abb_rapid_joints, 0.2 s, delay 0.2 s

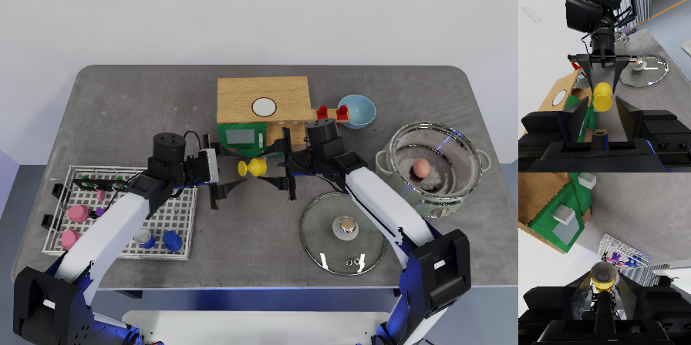R joints 25 103 82 -21 -44 113, 386 -2 189, 18 84 -52, -89 -9 -45, 44. L joints -20 90 65 -9 43 57, 370 44 211, 33 -85 -42, -88 -11 -46, 51. Camera -4 8 915, 46 -1 -89, 0 -100 1
T_ROB_R: MoveAbsJ [24.6,103.4,81.6,-21.2,-43.9,112.9], vmax, fine, tool0;
T_ROB_R: g_MoveTo 43.7;
T_ROB_L: MoveAbsJ [-20.2,89.8,65.5,-8.7,42.8,56.5], vmax, fine, tool0;
T_ROB_L: g_MoveTo 50.9;

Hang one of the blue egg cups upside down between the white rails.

T_ROB_R: MoveAbsJ [25.7,101.4,81.8,-21.1,-36.8,101.8], vmax, fine, tool0;
T_ROB_R: g_MoveTo 0.0;
T_ROB_L: MoveAbsJ [-12.9,84.4,66.0,-24.9,41.9,61.3], vmax, fine, tool0;
T_ROB_L: g_MoveTo 51.9;
